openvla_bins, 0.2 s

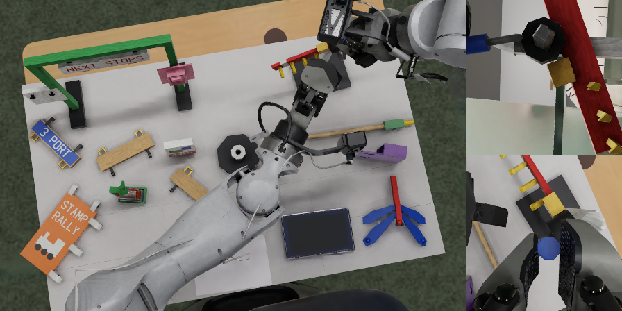R 182 -190 962, -53 -8 84, 26 -96 7, 12. L 161 -146 1021, 49 -87 11, 6 16 99, 115. Camera 1186, 0 -17 -99

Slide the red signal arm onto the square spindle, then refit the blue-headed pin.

128 128 128 128 128 128 0 128 128 128 128 128 128 243
